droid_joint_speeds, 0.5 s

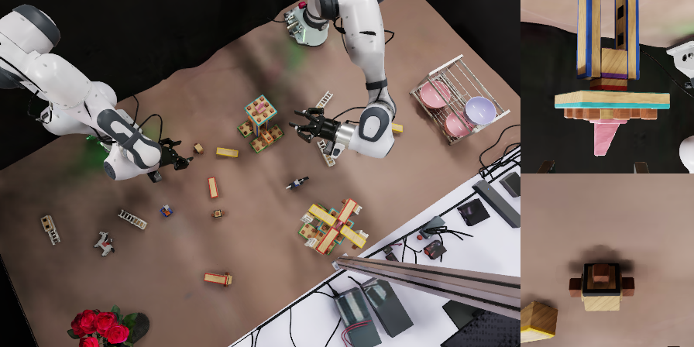R joints -1 -12 25 -173 90 134 26, 225 -303 98, -8 69 -72, -99 -11 1, 87. L joints -34 41 16 -83 -63 64 -42, 408 113 284, -82 -52 -24, 54 -84 1, 49. Camera 724 -233 1329, -19 12 -97, 53 85 0

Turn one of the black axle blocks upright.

[-0.04, 0.05, -0.03, -0.01, -0.01, 0.01, -0.08, 0.00, 0.00, 0.00, 0.00, 0.00, 0.00, 0.00, 0.00, 0.45]
